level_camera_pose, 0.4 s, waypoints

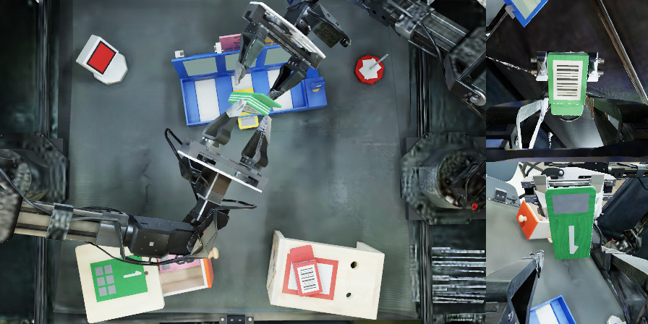R 32 603 149, -49 14 -86, -77 -54 35, 62. L 29 577 102, 42 0 91, -76 -54 35, 43. Camera 853, 2 100 5, 100 -2 0
R508651287451514414423446535062 L507644275542500591424446535043

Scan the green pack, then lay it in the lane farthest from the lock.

R507650283451514414424445534062 L507644275542500591424446535032
